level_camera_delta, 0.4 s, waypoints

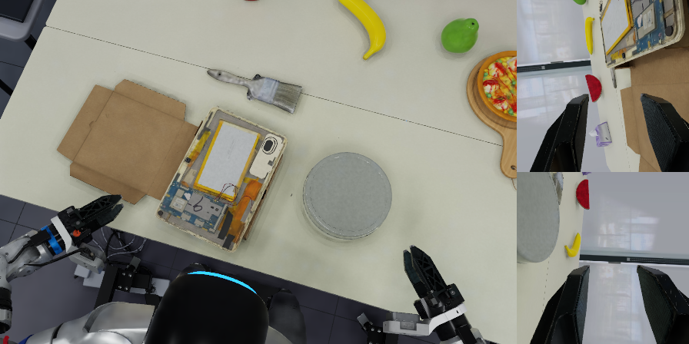R 238 733 74, -40 9 91, -4 -100 8, 36. L -249 804 170, 78 26 57, -21 96 -16, 40. Camera 924, 0 96 27, 100 0 0

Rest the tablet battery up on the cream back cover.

done
